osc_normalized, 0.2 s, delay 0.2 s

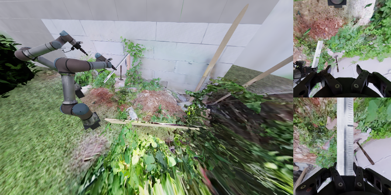R 626 121 347, 60 -1 -80, 13 99 9, 57. L 379 428 540, 47 -2 -88, 2 100 -1, 88. Camera 137 -1172 998, 47 52 -71, 74 -67 0

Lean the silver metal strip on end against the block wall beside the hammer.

[-0.008, 0.356, -0.061, 0.018, -0.195, 0.185, 0.60, 0.000, 0.000, 0.000, 0.000, 0.000, 0.000, -1.00]
